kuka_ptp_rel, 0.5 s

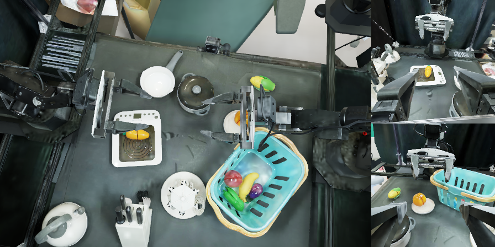R joints -12 -36 64 -47 -22 41, 9 -125 242, -8 97 -22, 100 8 1, 64. L joints -8 -2 54 -19 -52 7, -5 18 210, 11 -99 -4, -99 -11 9, 64. Camera 159 -2 787, -24 -4 -97, -16 99 -1

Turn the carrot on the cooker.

R: PTP_REL {A1 6.91, A2 -3.64, A3 0.26, A4 4.34, A5 17.96, A6 -5.49}
